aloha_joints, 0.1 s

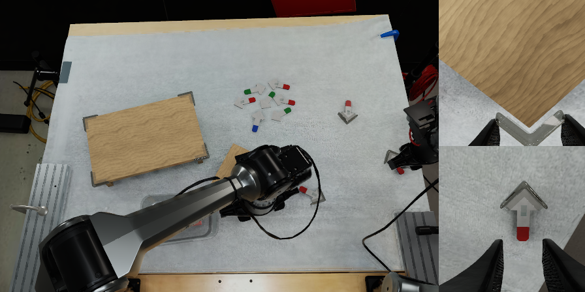R joints -16 87 -53 59 -3 -52, 274 -350 67, 4 2 -100, 37 -93 0, 29. L joints -58 100 -71 66 0 -85, 174 -14 65, 0 -1 -100, 29 -96 1, 44. Camera 18 48 837, 36 2 -93, -1 -100 -2
[-1.010, 1.752, -1.233, 1.150, -0.007, -1.475, 0.44, -0.281, 1.527, -0.927, 1.027, -0.047, -0.912, 0.29]

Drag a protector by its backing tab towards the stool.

[-1.010, 1.752, -1.233, 1.150, -0.007, -1.475, 0.00, -0.289, 1.536, -0.912, 1.027, -0.022, -0.903, 0.29]
